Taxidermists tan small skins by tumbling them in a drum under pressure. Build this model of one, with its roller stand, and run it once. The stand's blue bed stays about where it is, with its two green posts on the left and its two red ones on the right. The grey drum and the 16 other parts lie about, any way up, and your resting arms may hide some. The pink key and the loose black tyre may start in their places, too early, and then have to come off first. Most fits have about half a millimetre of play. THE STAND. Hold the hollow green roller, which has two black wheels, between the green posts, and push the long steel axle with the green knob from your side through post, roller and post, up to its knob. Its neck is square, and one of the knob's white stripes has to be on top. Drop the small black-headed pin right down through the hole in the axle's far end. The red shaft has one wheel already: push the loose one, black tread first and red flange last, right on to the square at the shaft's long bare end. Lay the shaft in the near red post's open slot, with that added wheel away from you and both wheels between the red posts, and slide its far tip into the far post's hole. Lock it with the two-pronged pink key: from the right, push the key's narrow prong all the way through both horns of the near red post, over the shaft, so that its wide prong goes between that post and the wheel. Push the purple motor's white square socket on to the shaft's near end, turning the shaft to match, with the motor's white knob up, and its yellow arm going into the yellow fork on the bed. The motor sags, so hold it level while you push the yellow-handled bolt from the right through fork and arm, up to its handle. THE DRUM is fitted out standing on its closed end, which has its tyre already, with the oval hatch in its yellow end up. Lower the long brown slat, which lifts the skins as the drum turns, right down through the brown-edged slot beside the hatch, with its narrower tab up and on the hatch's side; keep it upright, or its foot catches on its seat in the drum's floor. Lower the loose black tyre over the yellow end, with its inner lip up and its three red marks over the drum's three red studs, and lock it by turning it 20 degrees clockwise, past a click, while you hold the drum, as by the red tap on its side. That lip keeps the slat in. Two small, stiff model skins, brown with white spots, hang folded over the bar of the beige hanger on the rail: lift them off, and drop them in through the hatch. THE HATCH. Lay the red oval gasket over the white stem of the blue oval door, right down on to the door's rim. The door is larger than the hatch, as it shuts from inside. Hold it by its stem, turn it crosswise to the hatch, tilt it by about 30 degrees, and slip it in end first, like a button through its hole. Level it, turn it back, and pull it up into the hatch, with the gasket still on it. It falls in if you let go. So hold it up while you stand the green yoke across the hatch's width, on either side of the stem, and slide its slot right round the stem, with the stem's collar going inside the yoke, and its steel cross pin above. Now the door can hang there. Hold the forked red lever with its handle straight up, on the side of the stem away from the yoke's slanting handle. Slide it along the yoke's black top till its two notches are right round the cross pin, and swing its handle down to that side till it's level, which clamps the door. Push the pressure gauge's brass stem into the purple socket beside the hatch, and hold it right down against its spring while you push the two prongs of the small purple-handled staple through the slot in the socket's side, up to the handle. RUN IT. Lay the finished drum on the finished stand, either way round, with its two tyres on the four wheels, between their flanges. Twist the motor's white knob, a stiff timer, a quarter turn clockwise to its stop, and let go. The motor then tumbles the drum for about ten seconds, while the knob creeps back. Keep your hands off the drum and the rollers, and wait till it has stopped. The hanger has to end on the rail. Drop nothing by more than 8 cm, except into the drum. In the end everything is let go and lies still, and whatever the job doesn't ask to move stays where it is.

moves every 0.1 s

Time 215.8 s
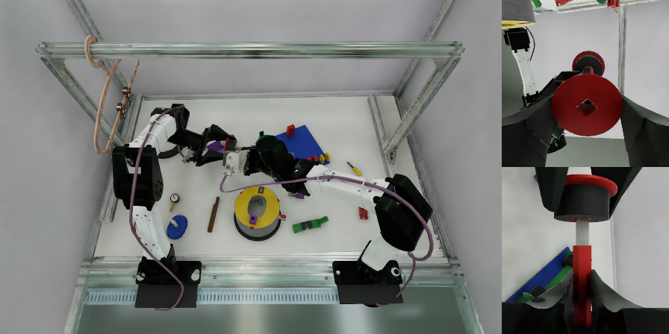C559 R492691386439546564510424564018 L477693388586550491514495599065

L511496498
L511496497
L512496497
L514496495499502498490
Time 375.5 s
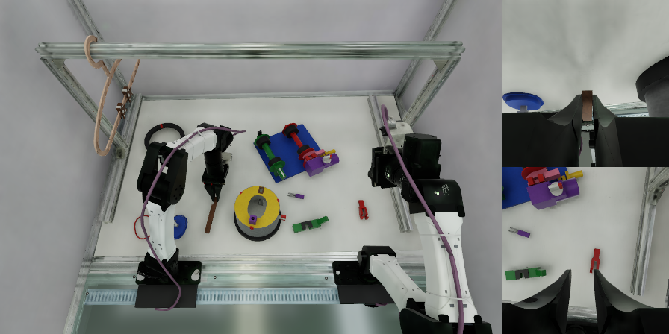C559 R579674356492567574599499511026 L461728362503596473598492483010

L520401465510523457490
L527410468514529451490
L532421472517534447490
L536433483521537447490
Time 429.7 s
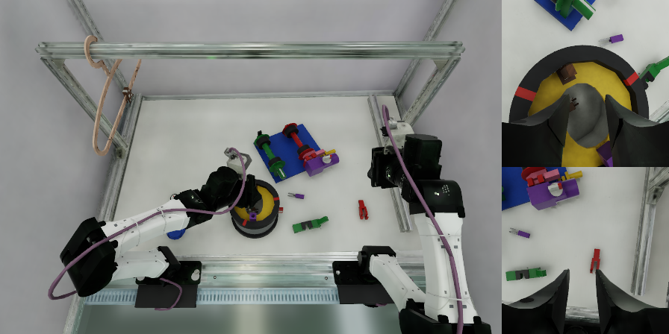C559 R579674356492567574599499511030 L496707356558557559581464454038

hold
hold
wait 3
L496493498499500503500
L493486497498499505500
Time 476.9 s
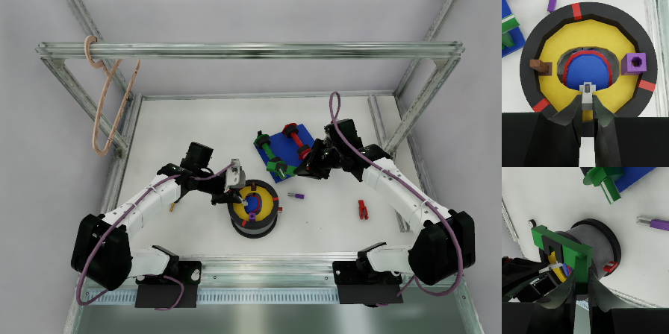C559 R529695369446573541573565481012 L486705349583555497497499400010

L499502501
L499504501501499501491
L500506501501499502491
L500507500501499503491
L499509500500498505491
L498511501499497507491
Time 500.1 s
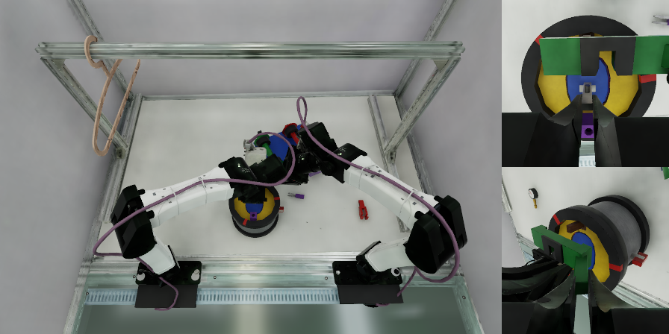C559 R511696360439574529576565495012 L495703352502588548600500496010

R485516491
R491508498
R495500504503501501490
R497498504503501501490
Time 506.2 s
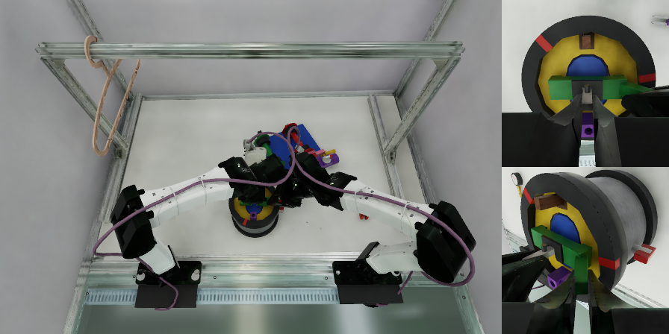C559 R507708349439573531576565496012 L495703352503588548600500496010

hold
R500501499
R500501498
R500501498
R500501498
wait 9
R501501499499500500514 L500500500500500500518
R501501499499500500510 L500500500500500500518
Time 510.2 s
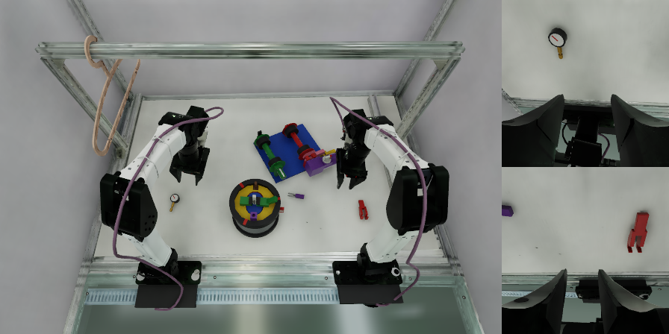C559 R572716364494600494599505489035 L439707368485599506598516487051

R568525494480489493500 L445559512483509488500
R552521496486491496500 L458552505487507489500
R539519500491493498500 L469546501490506490500
R523519498495495499500 L485541494491504492500
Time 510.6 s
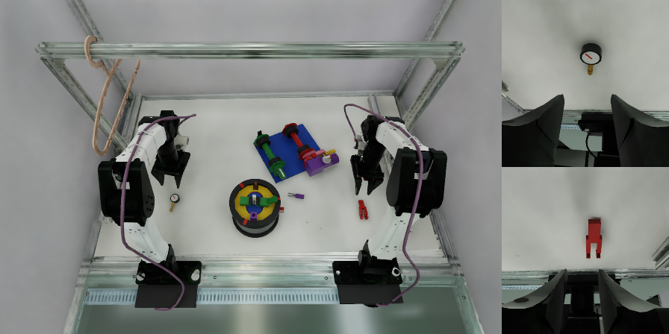C559 R586724363497598479600501493035 L422719371489599496598510484051

R513520496497496499500 L497540488491503493500
R508516497498497499500 L504532487492502494500
R506512497498498498500 L506524488493502494500
R506507499 L506517492495501495500
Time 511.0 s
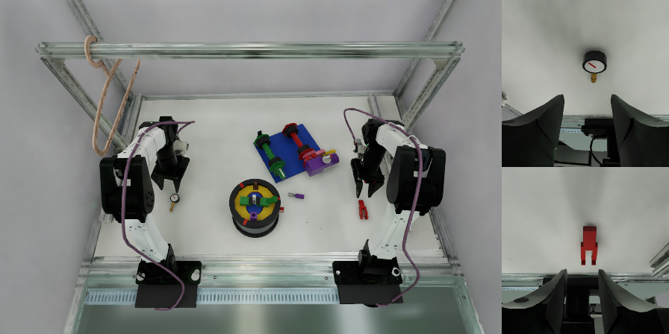C559 R587727362497597478600502495035 L421724369490599493598508482051

R506505500 L506515492495501495500
R506505499 L506514491495501495500
R506504498 L505514490494501495500
R505504498 L505513490494500495500
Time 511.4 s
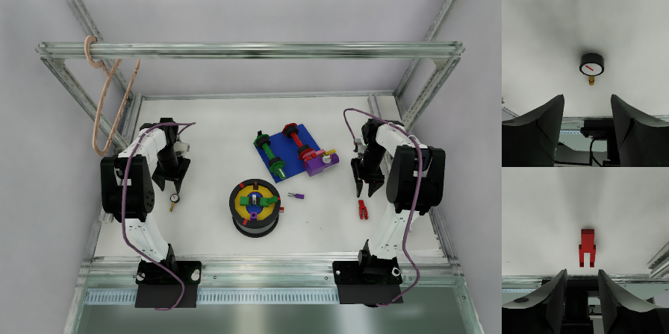C559 R588728362498597478600501496035 L422726368492599491598506481051

R504503498 L503508494496500497500
R503502499 L502504497
hold
hold
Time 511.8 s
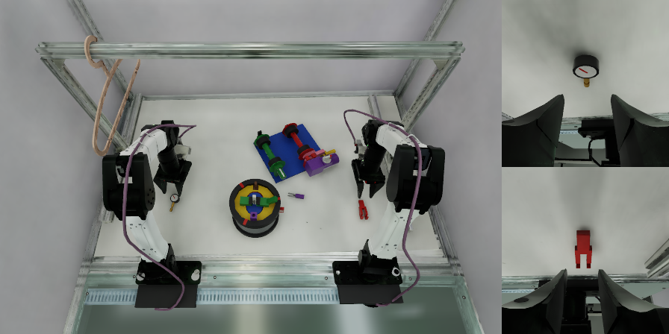C559 R589728362500597477600500496035 L423728367495599488598503481051

hold
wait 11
R500508498
R500515497
R500517497501500501500
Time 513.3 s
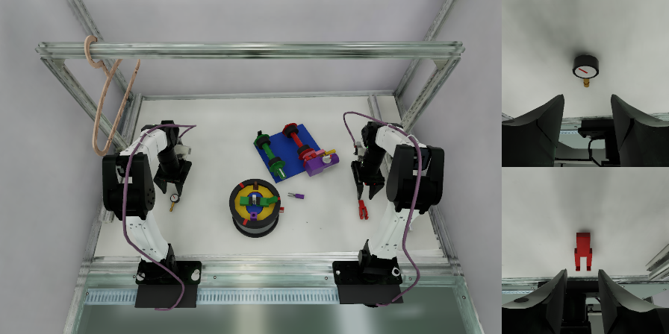C559 R589731361499597476600500496036 L423728367495599488598503481051

R501517499
R501515502503500500500
R501513503503500500500
R501510503
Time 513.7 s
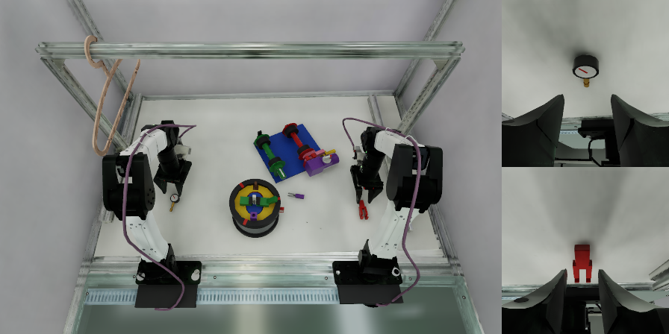C559 R589735360499597476600500496036 L423728367495599488598503481051

R500509503
R500509503
R500510501
R500510501
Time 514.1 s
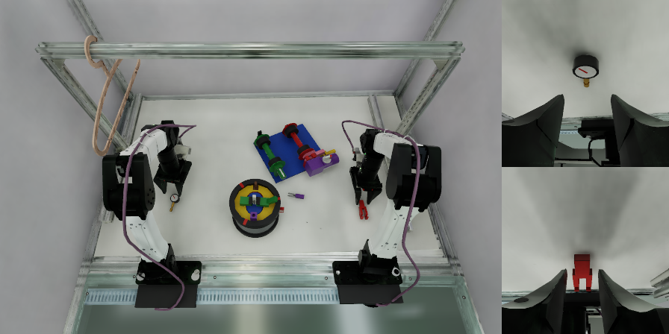C559 R589738360499597477600500496036 L423728367495599488598503481051

R500507501
R500504502
R500502502
hold
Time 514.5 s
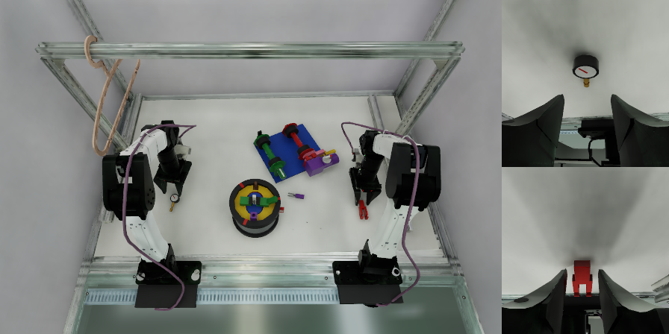C559 R589739360499597477600500496036 L423728367495599488598503481051

hold
hold
hold
R500500500500500500470
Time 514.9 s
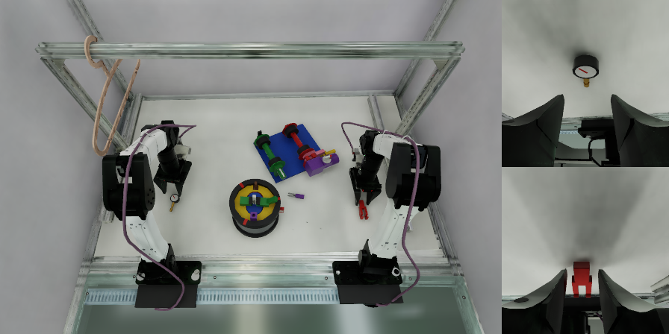C559 R589739360499597478600500496031 L423728367495599488598503481051

R500500500500500500470
R500500500500500500479
R500500500500500500492
R500500500500500500492
R500500500500500500492
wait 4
R498487496499500501490
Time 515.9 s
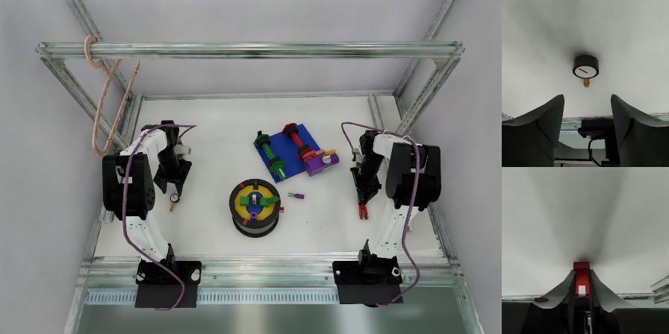C559 R589739360499597478600500496015 L423728367495599488598503481051

R495475493497500502490
R483460498506497505490
R470446506517495508490
R456435519531491512490
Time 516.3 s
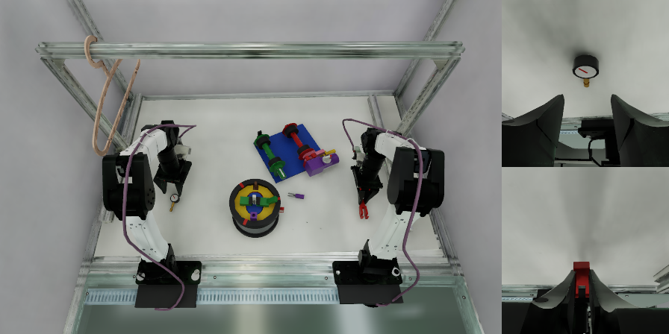C559 R586731360497599484600503497015 L423728367495599488598503481051

R444434522537487515490
R429440527541482520490
R419446535545478524490
R411446539546475527490
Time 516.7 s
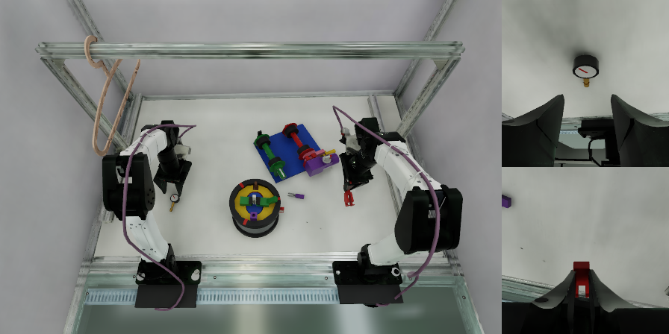C559 R568714365481596520597516518015 L423728367495599488598503481051

R407442540547473529490
R407435534545472530490
R407430527544471531490
R408424516543469531490
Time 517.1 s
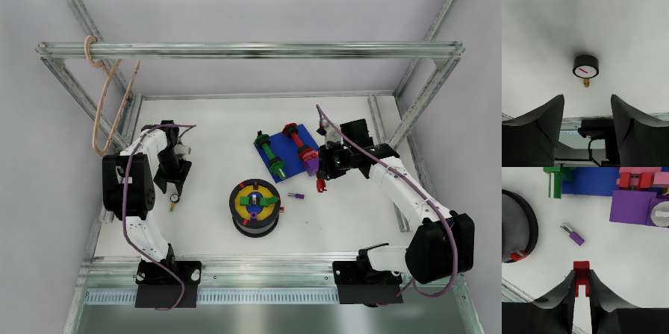C559 R544701371450576543582525551015 L423728367495599488598503481051

R408419507543468532490
R411415496542468533490
R413413487542467534490
R418416478541467534490
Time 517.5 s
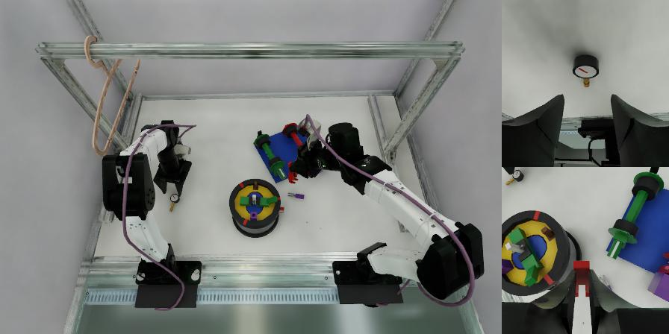C559 R523688370425549544560522577015 L423728367495599488598503481051

R422418472540468533490
R430433470535471531490
R437445469530474529490
R448462471524479525490
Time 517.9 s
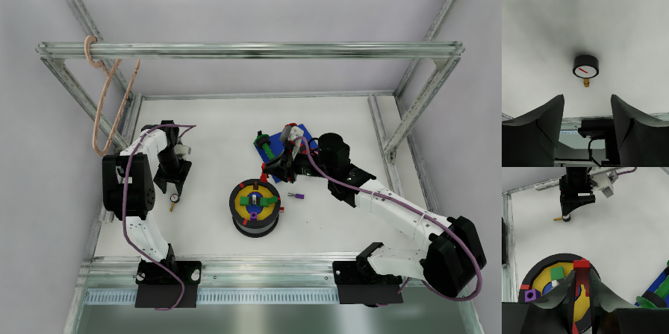C559 R501676361405516526528507596015 L423728367495599488598503481051

R455476472519482521490
R464480472516484519490
R469480471515485518490
R480487477512489515490
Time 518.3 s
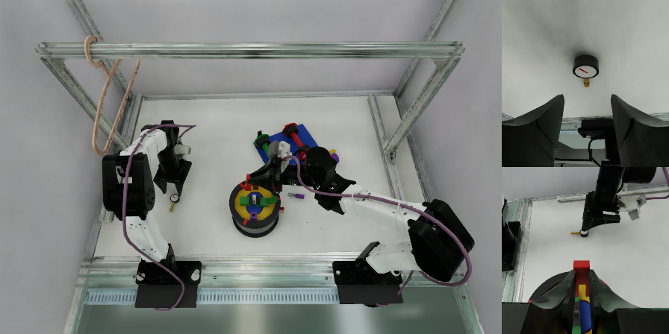C559 R491680354401505513514501599015 L423728367495599488598503481051

R488495482509492512490
R496502488506495510490
R498507492505496508490
R499511493503497506490
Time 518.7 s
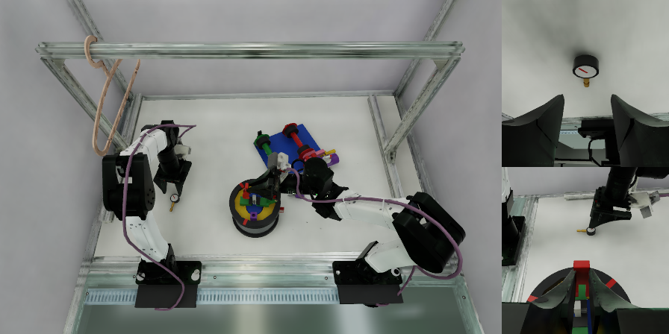C559 R490688351401503510510500600015 L423728367495599488598503481051

R499513495501497504490
R499502497502498504490
R498493497502498505490
R498493496501498504490
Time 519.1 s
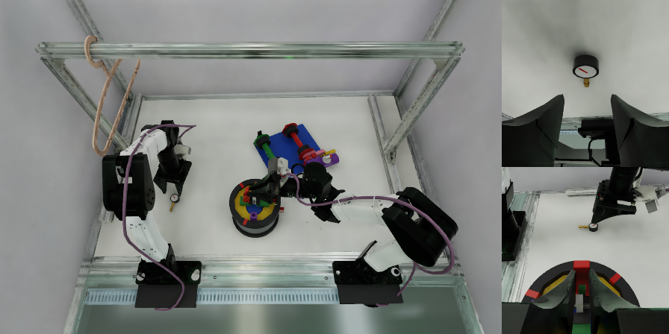C559 R490692351400502509509500600015 L423728367495599488598503481051

R498493496501498503490
R498493497501498503490
R498493497500498503490
R498493497500499503490
